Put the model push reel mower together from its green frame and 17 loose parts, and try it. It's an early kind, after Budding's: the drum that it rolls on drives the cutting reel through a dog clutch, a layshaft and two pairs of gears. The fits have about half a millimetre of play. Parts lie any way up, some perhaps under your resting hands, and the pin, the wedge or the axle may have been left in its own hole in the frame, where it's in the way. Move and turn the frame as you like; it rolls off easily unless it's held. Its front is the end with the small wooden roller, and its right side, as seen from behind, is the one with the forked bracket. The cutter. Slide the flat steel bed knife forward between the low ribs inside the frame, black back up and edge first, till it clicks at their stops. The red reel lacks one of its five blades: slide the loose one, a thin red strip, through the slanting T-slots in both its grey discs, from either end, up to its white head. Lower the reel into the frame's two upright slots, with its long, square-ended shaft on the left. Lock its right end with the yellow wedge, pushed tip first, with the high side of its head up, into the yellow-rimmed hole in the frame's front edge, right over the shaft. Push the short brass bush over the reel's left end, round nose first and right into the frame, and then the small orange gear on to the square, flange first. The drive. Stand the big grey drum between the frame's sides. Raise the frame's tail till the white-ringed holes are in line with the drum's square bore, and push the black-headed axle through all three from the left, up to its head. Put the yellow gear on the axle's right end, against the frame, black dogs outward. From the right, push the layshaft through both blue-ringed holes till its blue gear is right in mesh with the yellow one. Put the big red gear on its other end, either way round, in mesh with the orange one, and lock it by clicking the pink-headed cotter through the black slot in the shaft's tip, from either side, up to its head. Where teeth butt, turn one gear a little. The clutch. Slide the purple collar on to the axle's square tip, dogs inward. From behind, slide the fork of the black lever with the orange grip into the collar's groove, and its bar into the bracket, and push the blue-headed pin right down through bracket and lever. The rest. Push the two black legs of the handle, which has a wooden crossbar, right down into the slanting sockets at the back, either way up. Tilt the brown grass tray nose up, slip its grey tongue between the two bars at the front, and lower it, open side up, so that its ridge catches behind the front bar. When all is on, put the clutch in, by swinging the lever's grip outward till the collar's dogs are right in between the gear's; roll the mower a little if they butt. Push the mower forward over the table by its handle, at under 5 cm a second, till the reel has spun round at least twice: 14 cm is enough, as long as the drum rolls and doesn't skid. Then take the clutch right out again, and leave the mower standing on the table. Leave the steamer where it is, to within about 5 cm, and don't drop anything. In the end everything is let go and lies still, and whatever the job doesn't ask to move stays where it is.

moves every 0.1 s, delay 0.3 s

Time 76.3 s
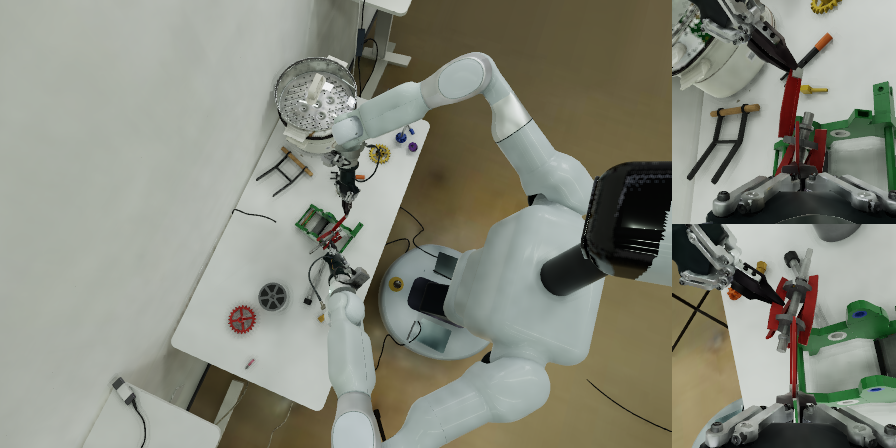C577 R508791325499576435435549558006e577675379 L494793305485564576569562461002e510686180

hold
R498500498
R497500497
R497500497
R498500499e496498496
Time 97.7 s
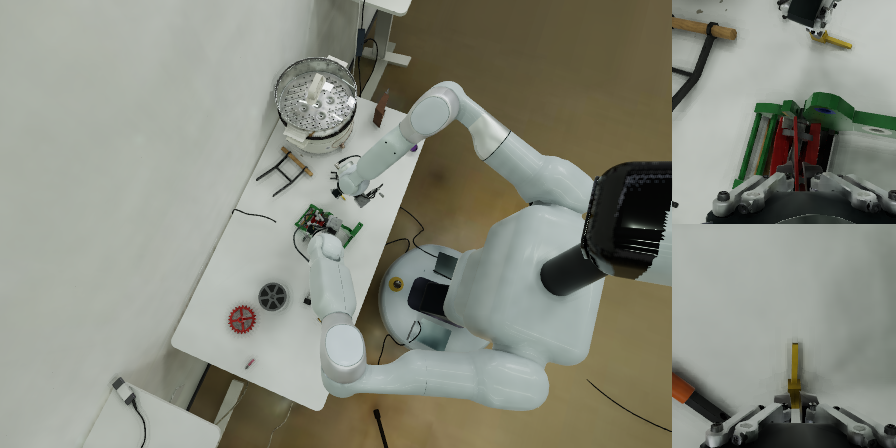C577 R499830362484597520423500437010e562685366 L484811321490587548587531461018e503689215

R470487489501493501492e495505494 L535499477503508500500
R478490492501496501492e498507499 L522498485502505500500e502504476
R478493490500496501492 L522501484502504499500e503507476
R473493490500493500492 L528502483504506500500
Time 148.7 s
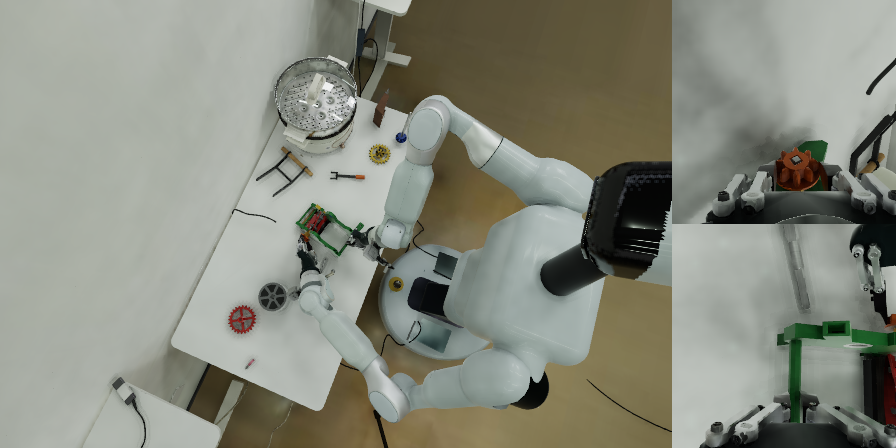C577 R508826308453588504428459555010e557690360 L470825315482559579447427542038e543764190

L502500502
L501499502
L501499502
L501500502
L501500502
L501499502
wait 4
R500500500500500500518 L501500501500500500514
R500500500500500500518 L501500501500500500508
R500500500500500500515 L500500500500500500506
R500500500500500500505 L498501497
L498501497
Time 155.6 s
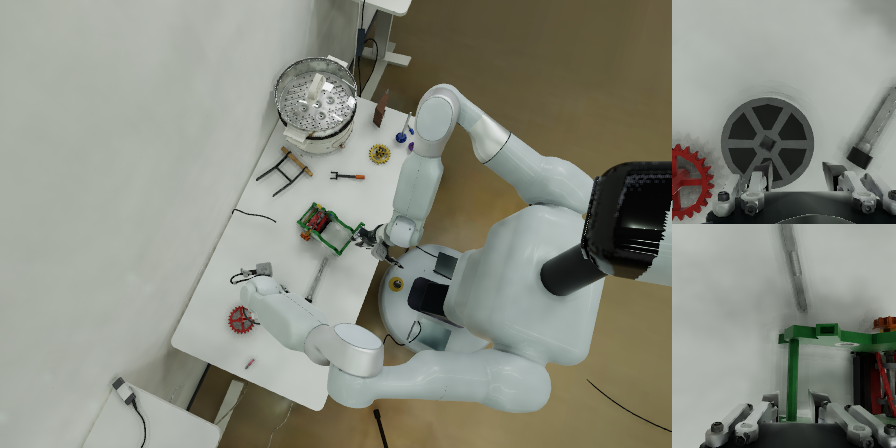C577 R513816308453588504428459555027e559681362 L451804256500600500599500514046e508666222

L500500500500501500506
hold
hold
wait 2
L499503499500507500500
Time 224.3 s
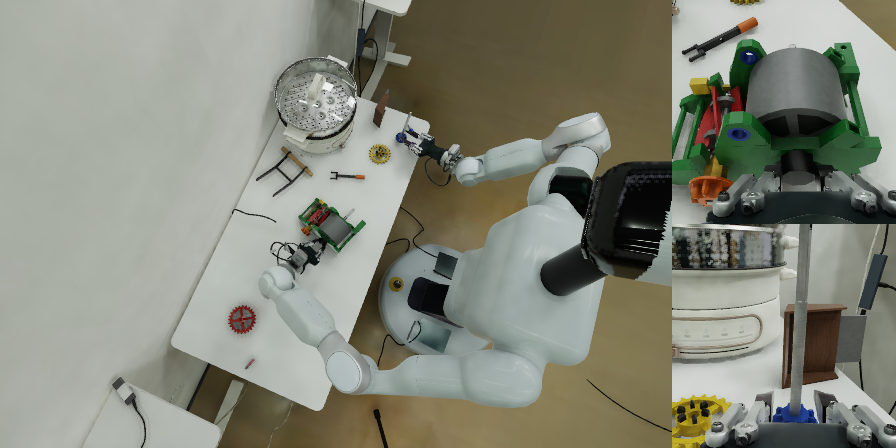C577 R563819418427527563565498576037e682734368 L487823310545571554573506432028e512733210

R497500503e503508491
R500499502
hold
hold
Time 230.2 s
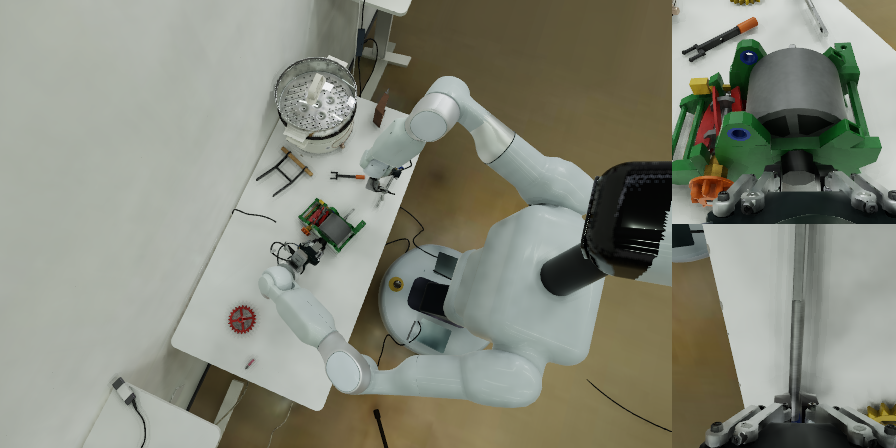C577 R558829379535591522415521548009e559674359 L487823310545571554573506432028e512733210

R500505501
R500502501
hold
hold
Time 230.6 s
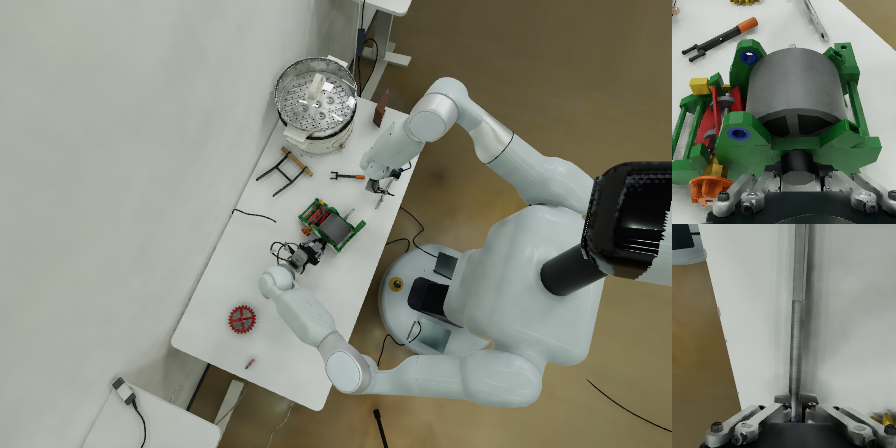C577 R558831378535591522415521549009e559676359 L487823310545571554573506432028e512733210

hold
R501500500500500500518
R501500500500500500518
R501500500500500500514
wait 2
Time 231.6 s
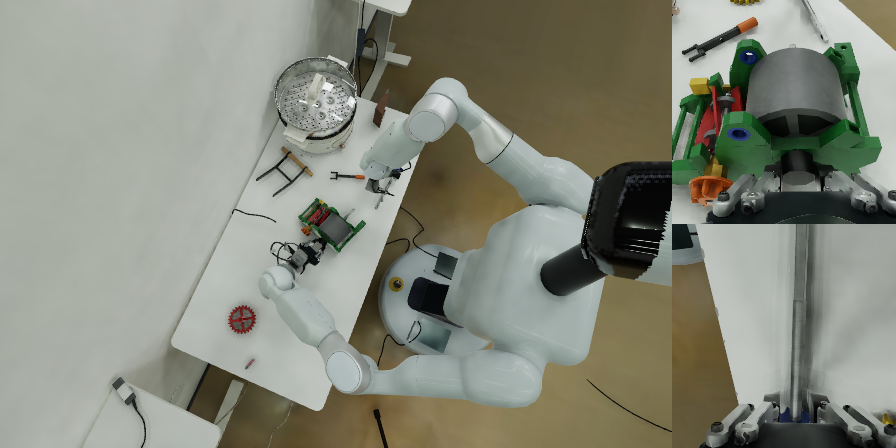C577 R558831379535591522415521549025e559676359 L487823310545571554573506432028e512733210

R489479499500501502500
R485474500500502503500
R482477512501505505500
R481482524502508508500
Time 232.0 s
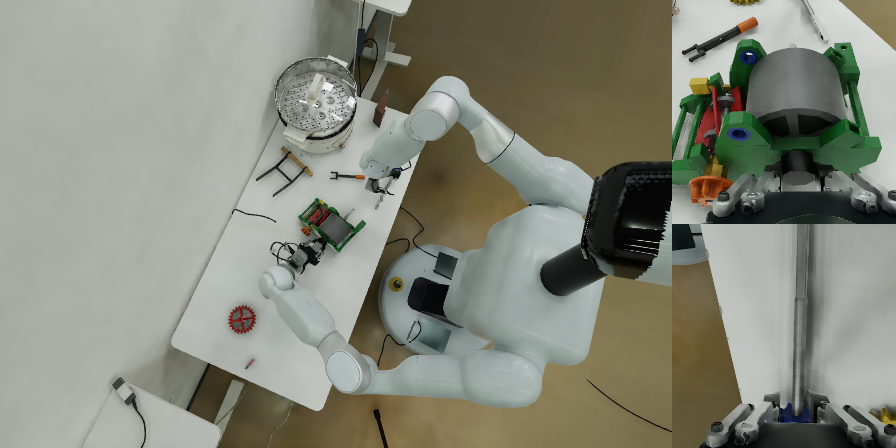C577 R556827378535591522415521549025e560673360 L487823310545571554573506432028e512733210

R484486526502508508500e516489515
R483486528502509508500
R483487527501509508500
R486490523501507507500
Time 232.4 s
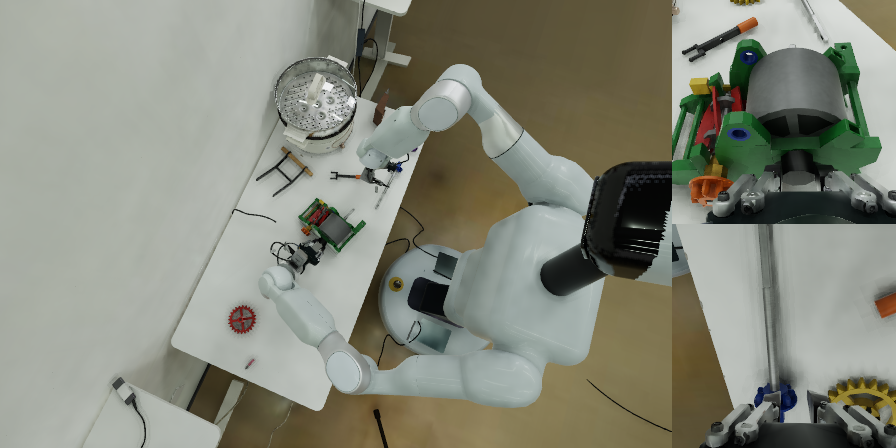C577 R549819386528594520419511558025e565666363 L487823310545571554573506432028e512733210

R489493519501506506500
R490495516501505505500e503497501
R491496516500504504500e501497499
R493496514501503503500
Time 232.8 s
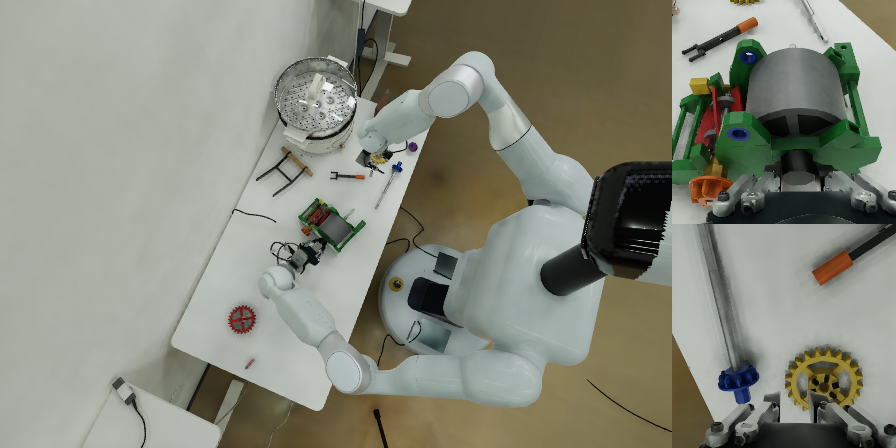C577 R544816393522596519424504565025e569664367 L487823310545571554573506432028e512733210

R495497508
R499502505
R500505505
R501507504
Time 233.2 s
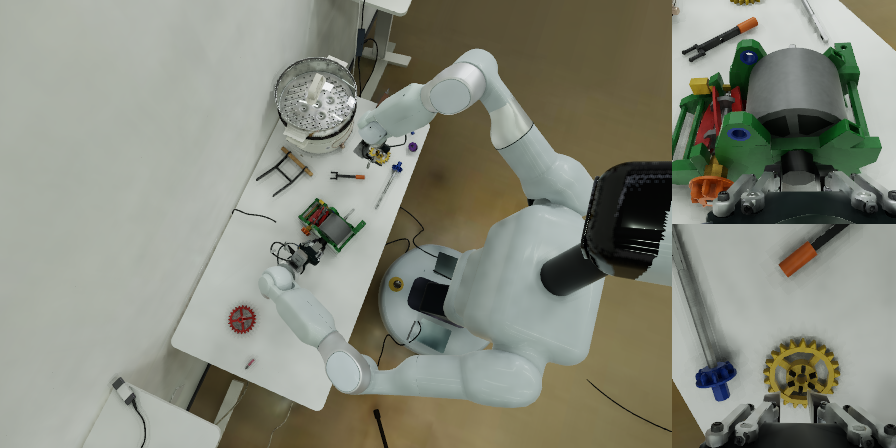C577 R542815397518597519427501568025e570663368 L487823310545571554573506432028e512733210

R500507504
R500507504
R500506504
R500504502
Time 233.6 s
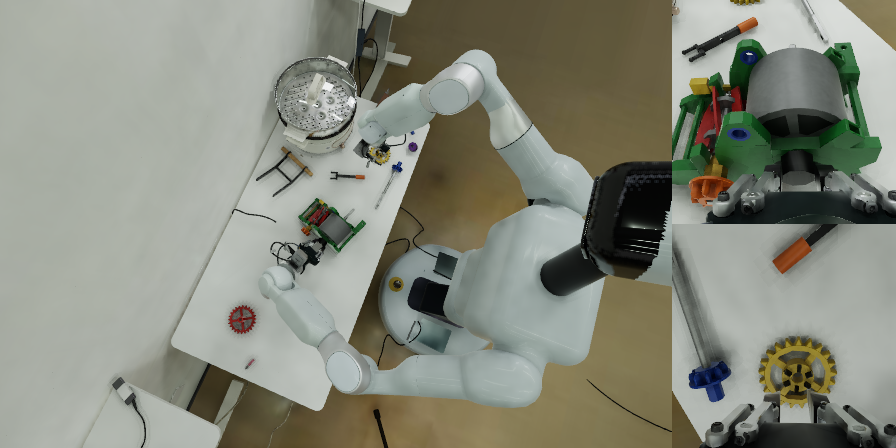C577 R542817399518596519427500568025e569665368 L487823310545571554573506432028e512733210

hold
hold
hold
hold
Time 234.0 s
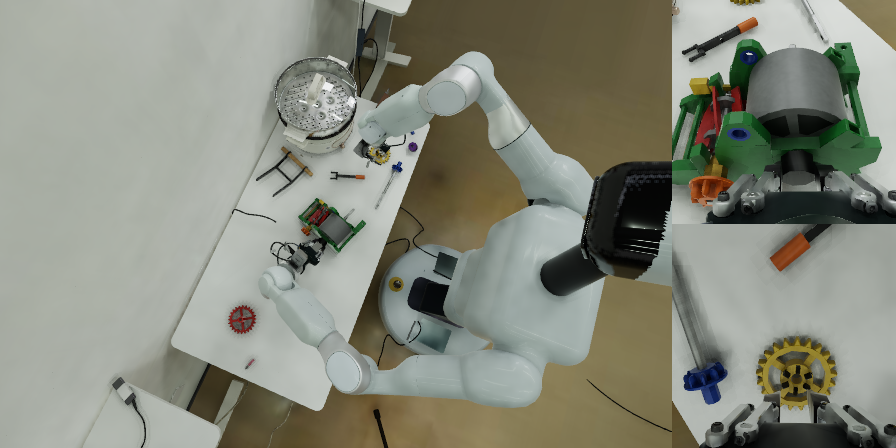C577 R542819399518596519427500568025e569667368 L487823310545571554573506432028e512733210

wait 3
R501508502500493500525
R502516504500487500525
R506520504500488499517
R506519502500490499505
R504513501500494499500
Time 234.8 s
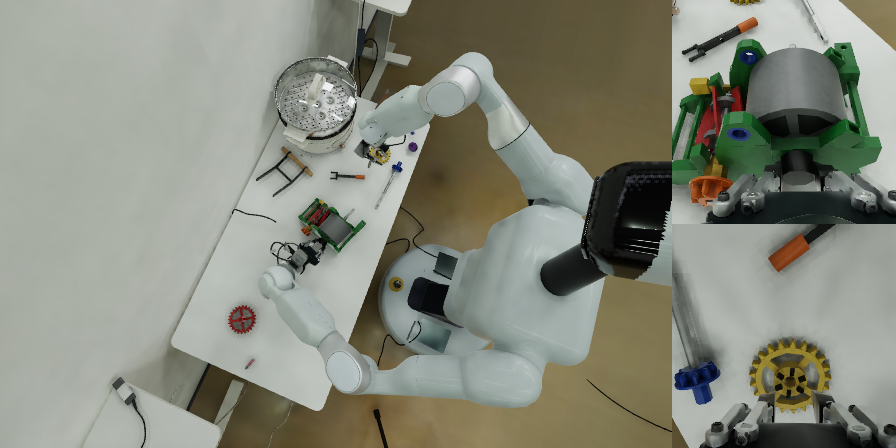C577 R542822401515597521420499559047e568669369 L487823310545571554573506432028e512733210

R503510501e503510507
R501509502e504510508
R502509500
R502508501
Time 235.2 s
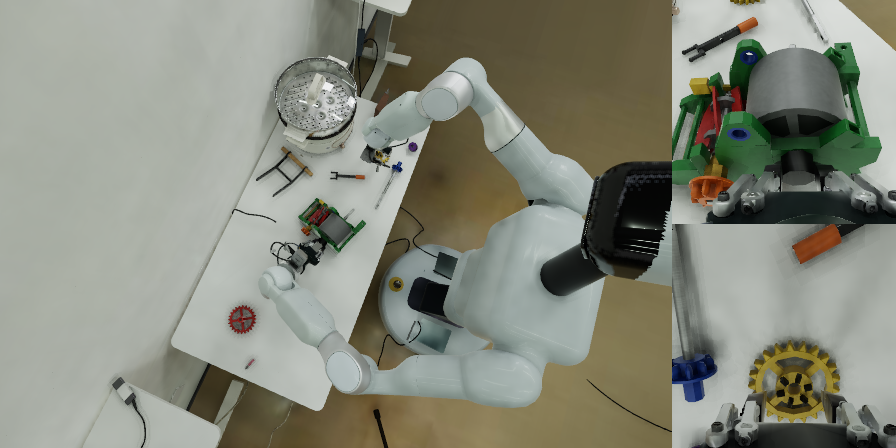C577 R543828402514596522415500553050e567673369 L487823310545571554573506432028e512733210

R500505501
R500505500
R500506500
R501506500
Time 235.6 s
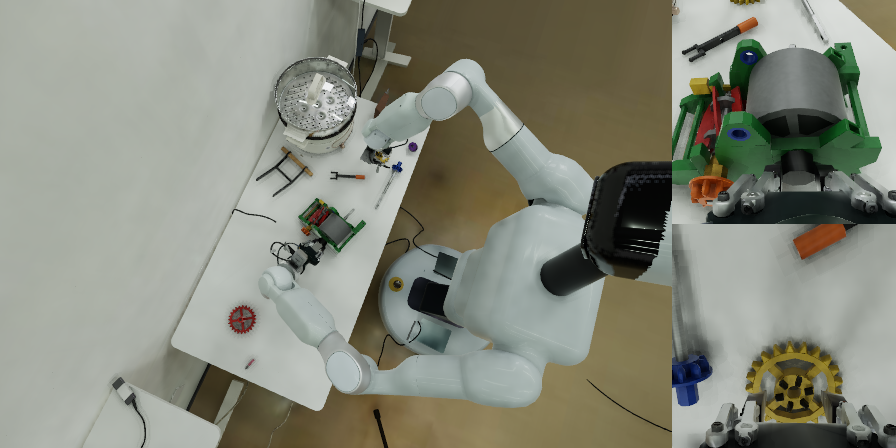C577 R543830403514596522415500553050e568675371 L487823310545571554573506432028e512733210

R500504500
hold
hold
hold
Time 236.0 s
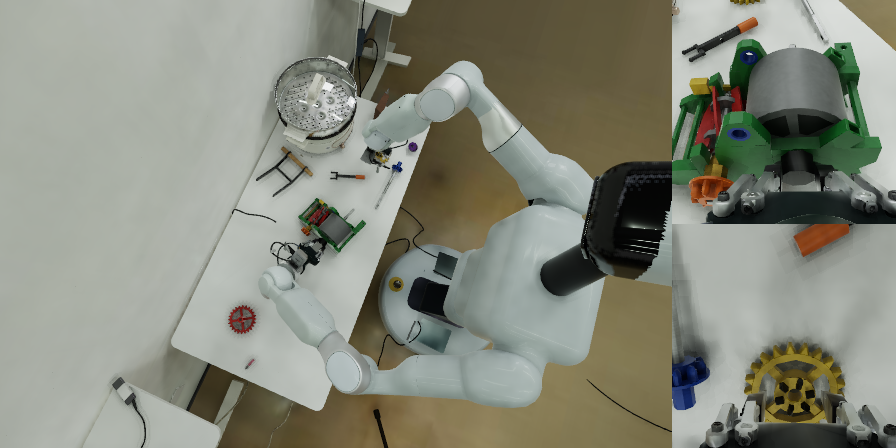C577 R544832403514596522415500553050e568677371 L487823310545571554573506432028e512733210

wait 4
R500500500500500500460
R500500500500500500460
R500500500500500500462
R500500500500500500466
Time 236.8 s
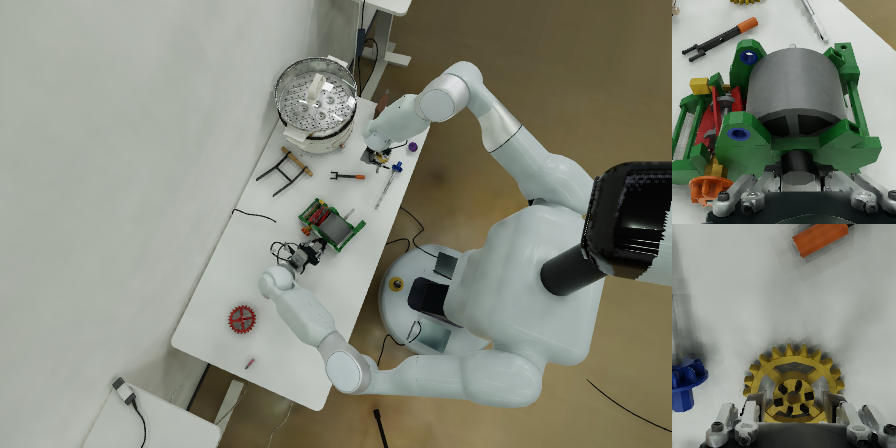C577 R543832403514596522415500553039e568677371 L487823310545571554573506432028e512733210

R500500500500500500466
R500500500500500500466
hold
hold
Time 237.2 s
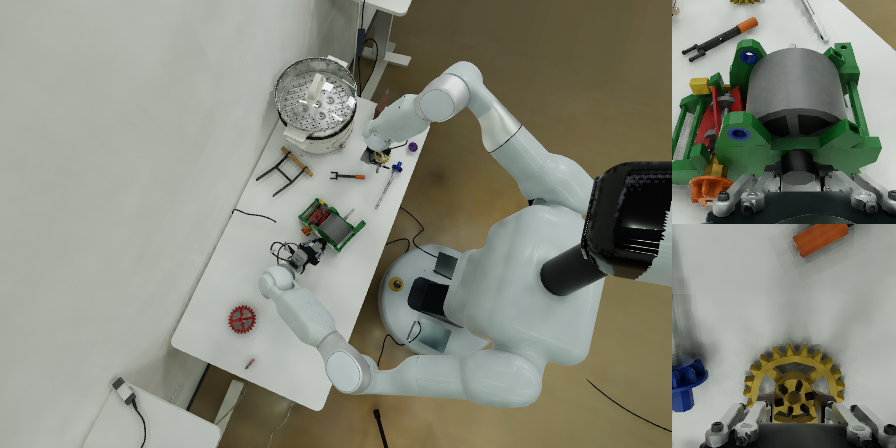C577 R543832403514597521415500553035e570674372 L487823310545571554573506432028e512733210

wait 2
R500487499498500502490
R499475498496500504490
R498469497492502509490
R498470494488502512490e547472528
R498475490487503512490e551480530
R494479482486504513490
R491485476485503513490
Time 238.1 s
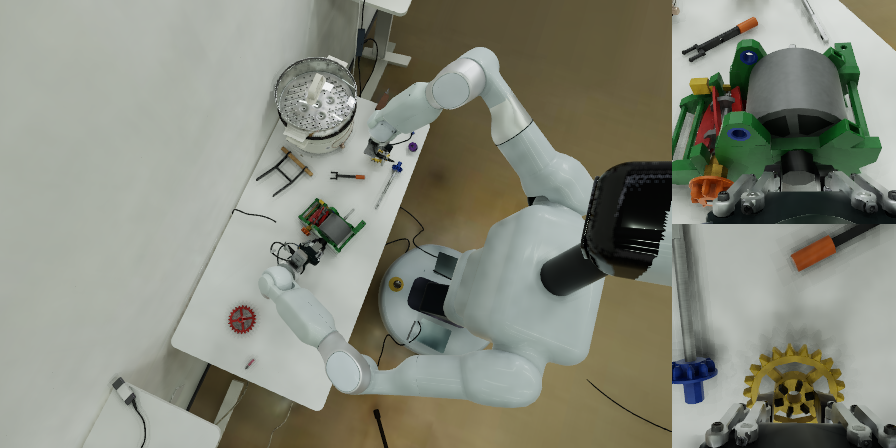C577 R542822401503599511415497553035e578668377 L487823310545571554573506432028e512733210

R491490475486503513490
R491494474486503512490
R491495473486502512490
R490497474486502512490
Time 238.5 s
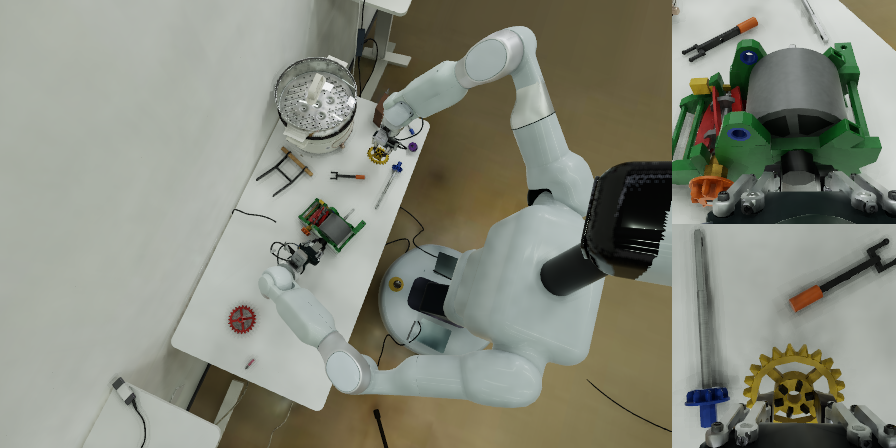C577 R539816392485598490418493557035e595664386 L487823310545571554573506432028e512733210

R492498473485502511490e528520516
R492500473485502511490e526524515
R492501474485503511490
R492502474485502510490
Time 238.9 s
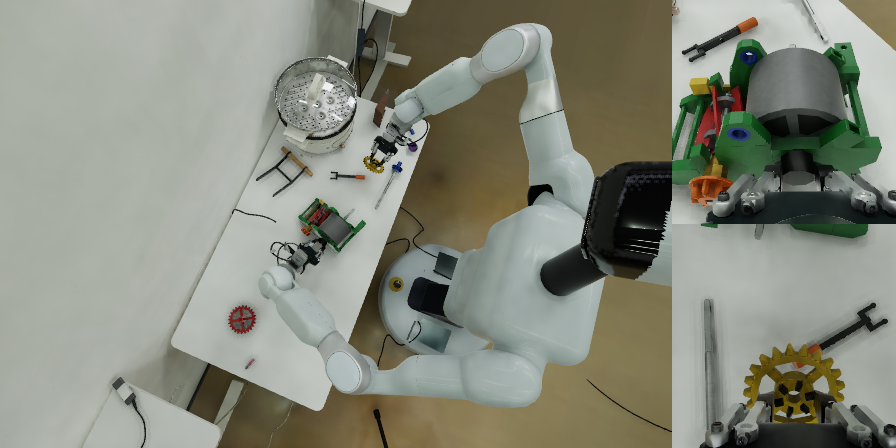C577 R534814379468590471421491560035e605669392 L487823310545571554573506432028e512733210

R492502474485502510490
R492503474486502510490
R493504474486502510490
R493505474485502510490e507537505
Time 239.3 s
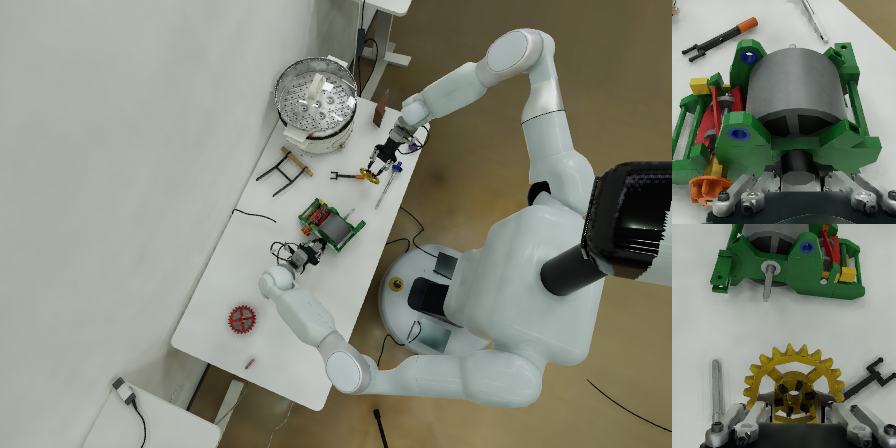C577 R529813366452573451423492564035e611681396 L487823310545571554573506432028e512733210

R493507475485501510490e508542504
R494509476484501510490
R495512476485501509490
R499513483492500504490e502532498
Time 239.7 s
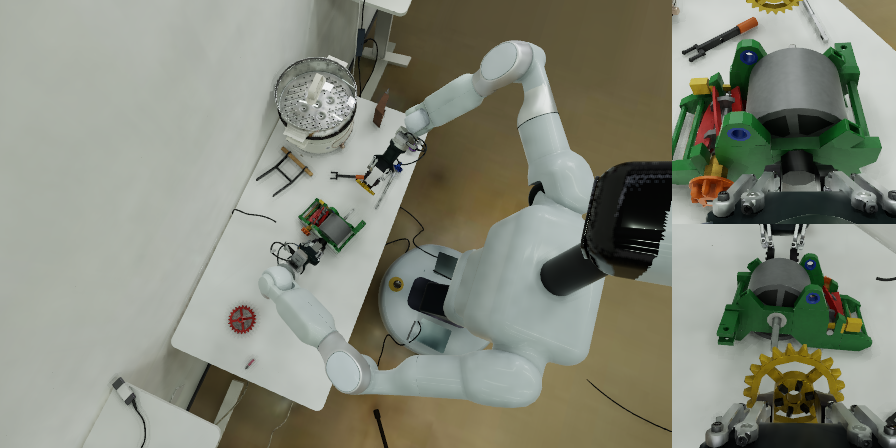C577 R524813356440551438426494567035e612694397 L487823310545571554573506432028e512733210

R499515486493500503490e515539497
R494511491491501506490
R498515492491501505490
R499512495493501503490e520540491
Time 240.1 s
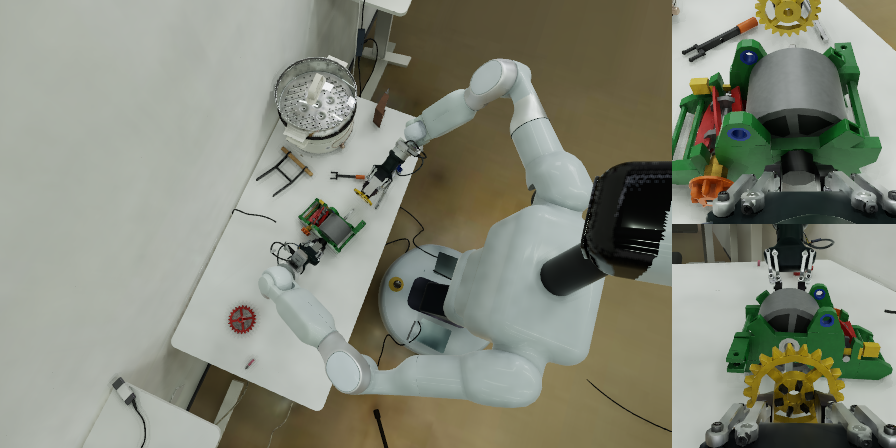C577 R522817348437536431426496567035e615710396 L487823310545571554573506432028e512733210

R497508495496502502490
R495505493
R495503491498500501490
R494501491e505515494
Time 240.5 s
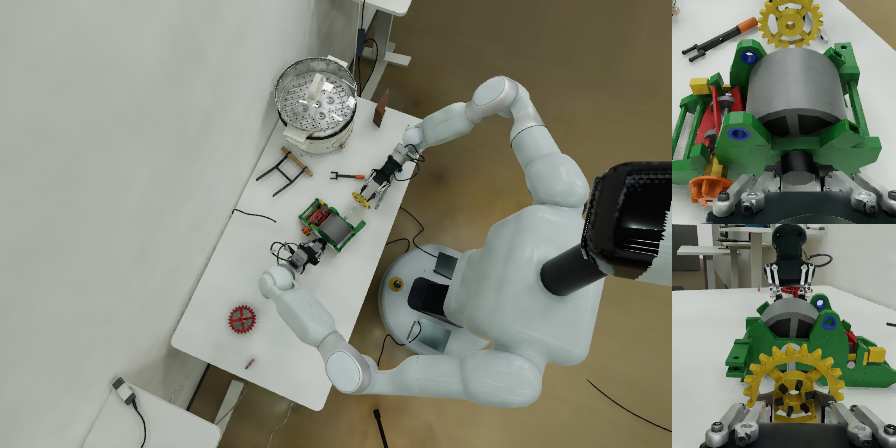C577 R521821347434528430427498568035e620722394 L487823310545571554573506432028e512733210

R495502492498500501490e507516494
R495502493
R497503495
R498501495
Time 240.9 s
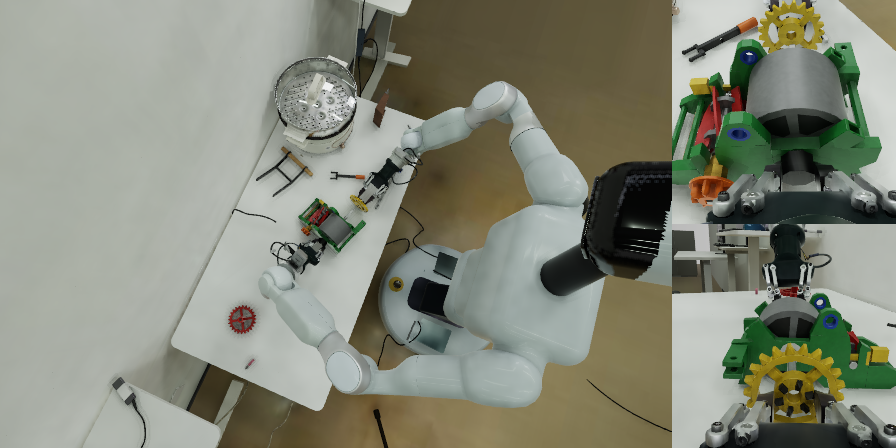C577 R519821344434526430427498568035e621727392 L487823310545571554573506432028e512733210

R499500497e504507497
R499500497e504507497
R500500498
R502502498
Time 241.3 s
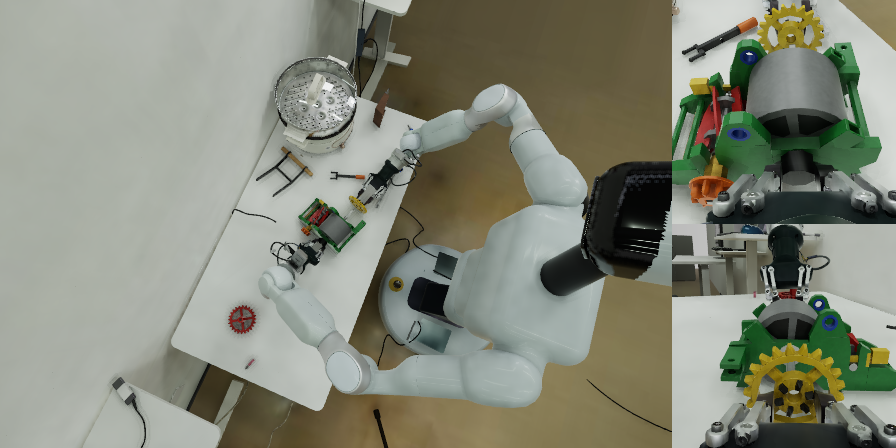C577 R518821344434525429427498568035e622729391 L487823310545571554573506432028e512733210

hold
hold
hold
hold
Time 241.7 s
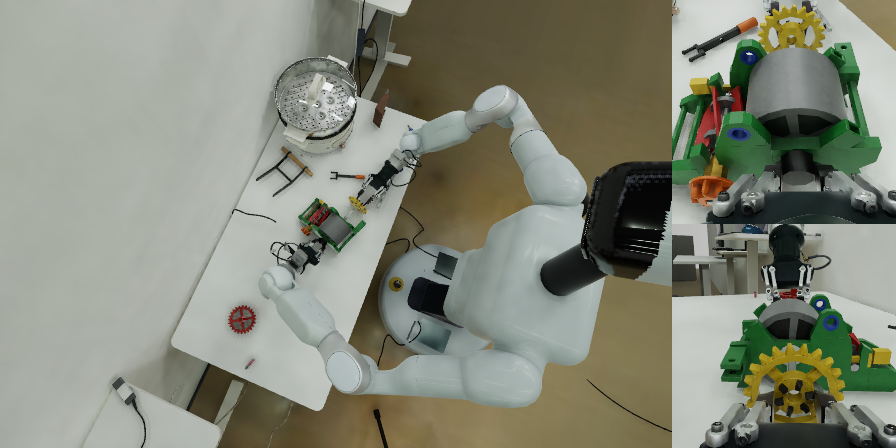C577 R518822343434525429427499568035e623730391 L487823310545571554573506432028e512733210

hold
hold
hold
R497500496500499499490
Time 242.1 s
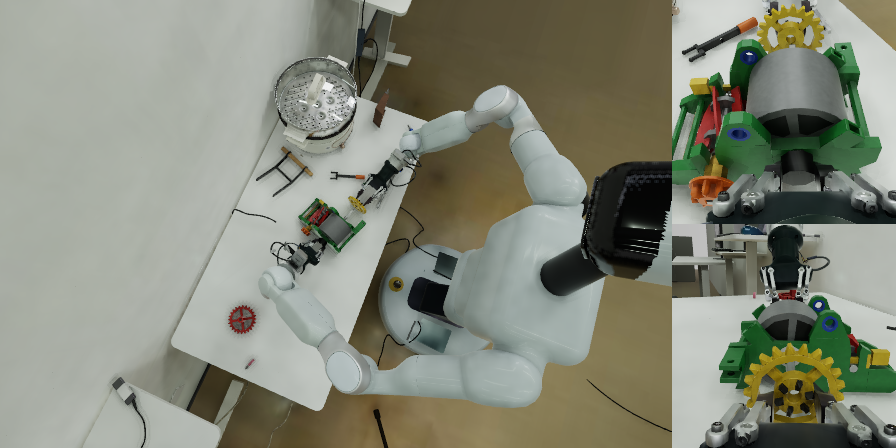C577 R518822343434525430427499568035e623730391 L487823310545571554573506432028e512733210

R495500493
R494498493500499499490
R495499494e506507497
R495498496e508509497
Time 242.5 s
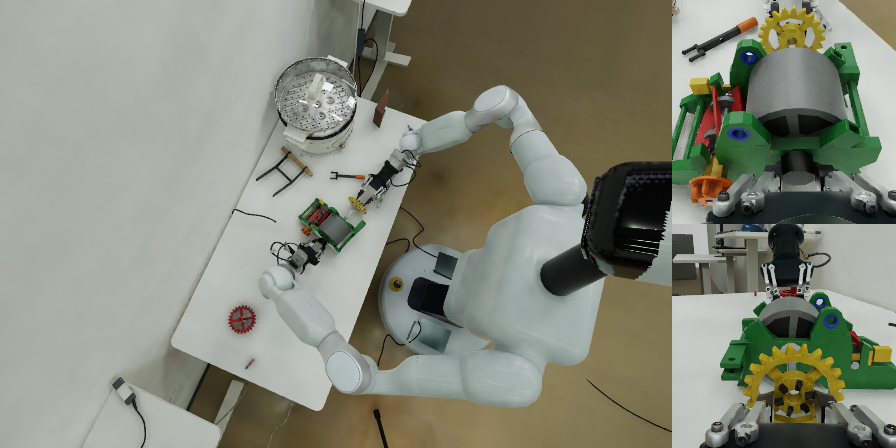C577 R518822342435526429426500568035e623730391 L487823310545571554573506432028e512733210

R493497497
R494498496
R493498495
R492497493
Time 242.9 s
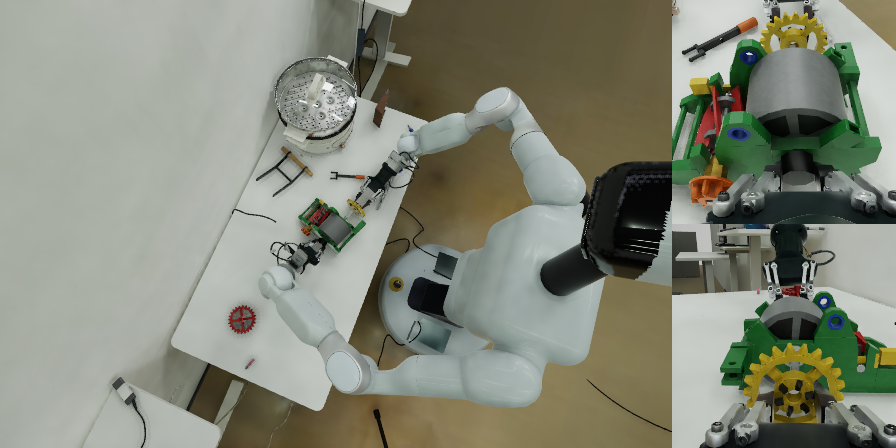C577 R517822341435527429426500567035e624732390 L487823310545571554573506432028e512733210

R494498493e505508496
R495499495e505508496
R498499498
hold
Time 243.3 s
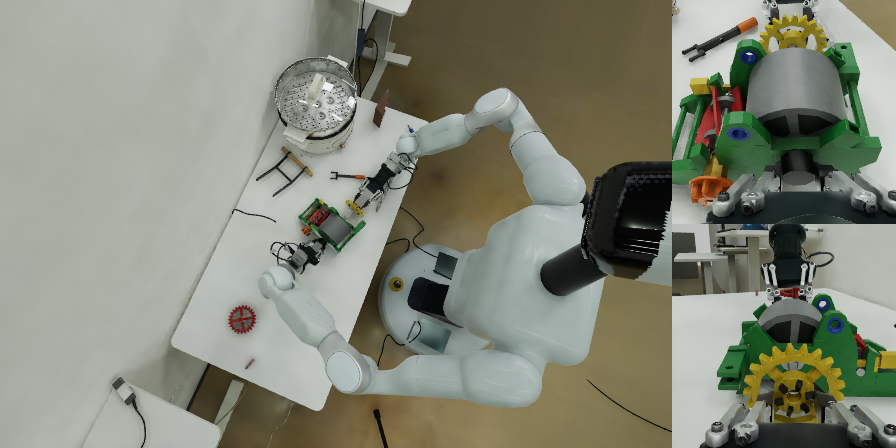C577 R515822339435527429426500567035e624733390 L487823310545571554573506432028e512733210

hold
hold
R496499496
R494499493
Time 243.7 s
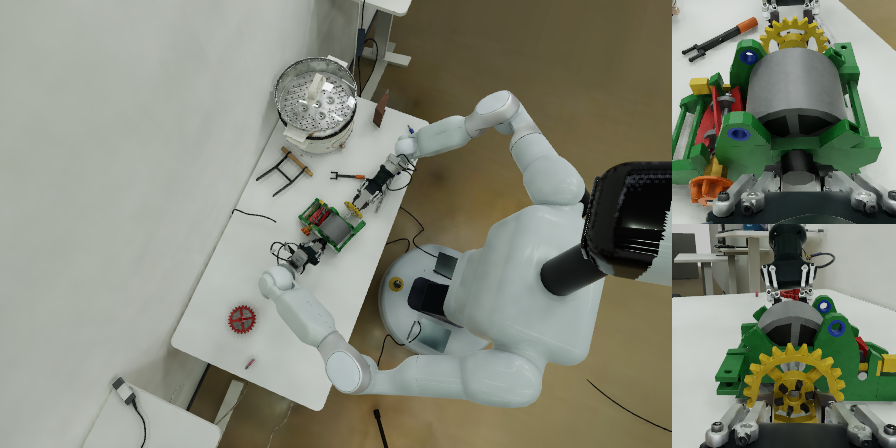C577 R514822339435527429426500568035e624735389 L487823310545571554573506432028e512733210

R491499489
R489499488
R489499488e500510494
R490499489e502511494
R494499493
